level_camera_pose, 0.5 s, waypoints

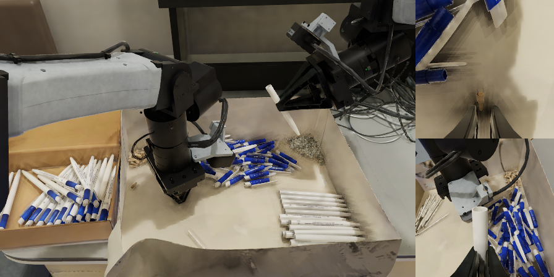R 113 344 464, -88 44 -16, -6 22 97, 8. L -67 484 394, 1 100 4, 47 3 -88, 14. Camera 492, -2 67 74, 100 3 0
R528586366412544484494522597008 L483621348501600504547503412014

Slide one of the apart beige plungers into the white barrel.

R528586366412544484494522597000 L484620349501600505547504412014
